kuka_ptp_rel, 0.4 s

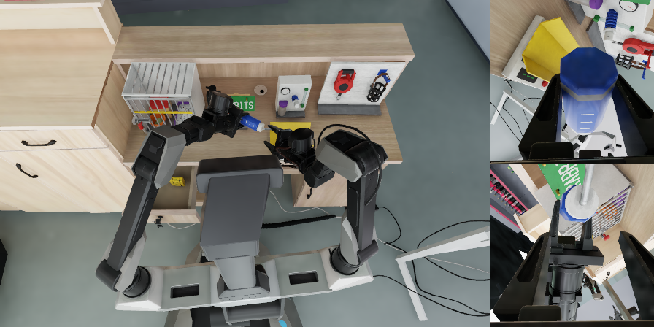R joints 27 112 -28 -70 2 112, 389 -133 226, 82 46 -35, -49 24 -84, 55. L joints -37 141 -110 4 -7 -84, 477 -58 207, 51 -60 -62, 48 -40 78, 38. Camera -109 -16 997, 46 -3 -89, -10 -100 -2

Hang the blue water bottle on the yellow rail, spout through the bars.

R: PTP_REL {A1 -4.67, A2 -9.26, A3 2.37, A4 11.42, A5 1.82, A6 -16.67}
L: PTP_REL {A1 1.28, A2 -4.21, A3 9.86, A4 -5.84, A5 6.51, A6 12.37}
L: GRIP(0.0)
